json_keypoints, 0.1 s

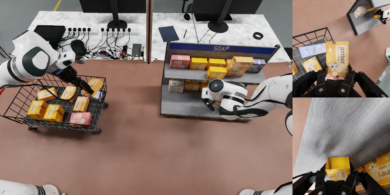R 582 -473 65, 29 -42 -86, 83 56 1, 64. L 471 314 314, -5 -43 -90, -49 -77 40, 58. Camera -6 10 1011, 54 1 -84, 2 -100 0
{"right": {"points": [546.5, -422.1, 167.7, 546.9, -495.9, 64.2, 616.3, -449.3, 65.0]}, "left": {"points": [476.7, 365.3, 421.9, 451.4, 283.6, 329.2, 489.8, 344.0, 298.3]}}

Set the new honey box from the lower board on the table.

{"right": {"points": [552.1, -420.2, 165.8, 567.1, -482.4, 62.0, 603.4, -458.2, 61.9]}, "left": {"points": [476.7, 365.4, 421.9, 461.2, 299.2, 321.2, 479.9, 328.5, 306.2]}}
